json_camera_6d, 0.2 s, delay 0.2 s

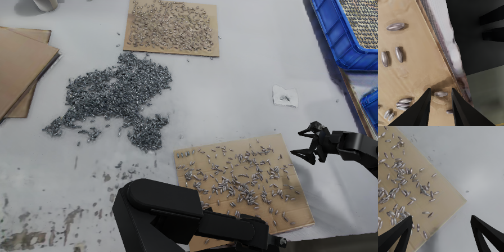R 388 61 789, -60 0 80, 51 -77 38, 79. L 178 355 736, 1 41 91, -23 89 -40, 28. Camera 820, 10 -40 -91
{"right": {"position": [0.388, 0.061, 0.789], "rotation": [-0.620, -0.634, -0.462, 0.505, -0.773, 0.383], "gripper": 0.079}, "left": {"position": [0.178, 0.355, 0.736], "rotation": [0.972, 0.210, -0.103, -0.234, 0.885, -0.401], "gripper": 0.028}}

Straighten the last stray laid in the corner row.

{"right": {"position": [0.388, 0.061, 0.789], "rotation": [-0.620, -0.634, -0.462, 0.506, -0.773, 0.382], "gripper": 0.080}, "left": {"position": [0.179, 0.351, 0.731], "rotation": [0.972, 0.208, -0.107, -0.234, 0.883, -0.407], "gripper": 0.030}}
